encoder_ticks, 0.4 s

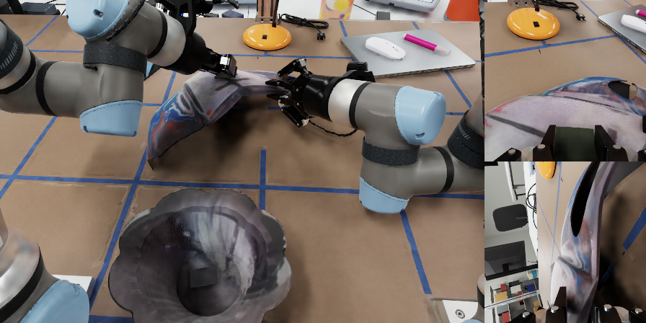R joints 99 -45 134 -245 -57 84, 507 -14 87, 67 66 -34, -33 -15 -93, 22. L joints -96 -111 -136 22 67 7, 528 87 113, 62 -44 -65, -44 -88 18, 38. Camera -68 11 481, 68 5 -73, 6 -100 -1
3172,1531,3572,-745,1404,3003,22,961,787,498,2296,2808,2123,38

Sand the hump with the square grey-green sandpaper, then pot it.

3172,1531,3572,-745,1404,3003,0,930,794,481,2329,2839,2110,0
